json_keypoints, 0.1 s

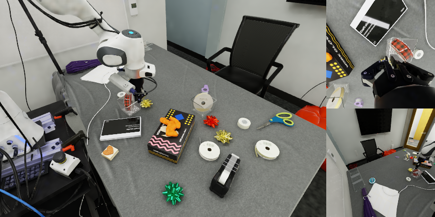R 508 -106 83, -2 12 -99, -16 98 12, 18. Camera 258 -721 611, 40 61 -68, 81 -59 -5
{"arm": {"points": [510.4, -120.5, 202.5, 510.9, -124.4, 81.0, 504.7, -87.1, 85.8]}}

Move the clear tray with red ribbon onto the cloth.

{"arm": {"points": [508.0, -119.1, 195.2, 508.9, -122.9, 73.7, 502.6, -85.8, 78.4]}}
